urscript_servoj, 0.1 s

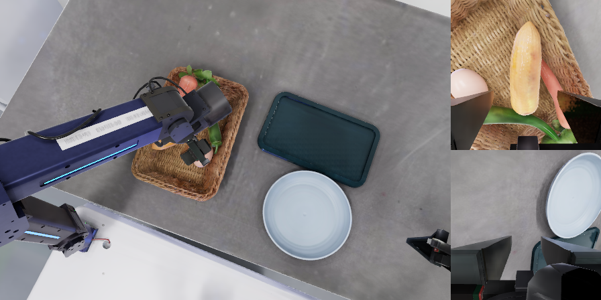R joints -31 91 66 -75 -29 -35, 240 -346 117, 6 49 -87, -4 87 49, 34. L joints -33 96 70 -59 -18 -1, 288 176 95, 21 22 -95, 49 82 30, 69. Camera 127 0 776, 22 10 -97, 37 -93 -1
servoj([-0.5341, 1.5882, 1.1519, -1.3126, -0.4981, -0.6058]) # right
rq_move(154) # right
servoj([-0.5720, 1.6711, 1.2176, -1.0318, -0.3216, -0.0173]) # left
rq_move(53) # left

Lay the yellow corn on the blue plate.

servoj([-0.5332, 1.6508, 1.2022, -1.3838, -0.4786, -0.6216]) # right
rq_move(156) # right
servoj([-0.5737, 1.7271, 1.2678, -1.0872, -0.3288, -0.0032]) # left
rq_move(55) # left
